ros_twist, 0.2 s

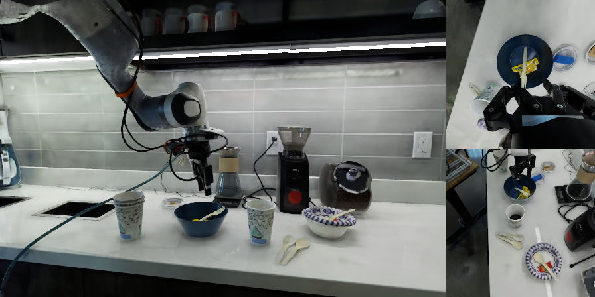R 584 260 127, 13 -3 -99, 12 99 -1, 60. Camera 253 -405 347, 51 85 -10, 86 -52 0

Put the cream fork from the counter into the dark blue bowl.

twist: {linear: {x: -0.008, y: 0.058, z: 0.108}, angular: {x: 0.04, y: 0.24, z: 0.24}}
gripper: {position: 0.060}
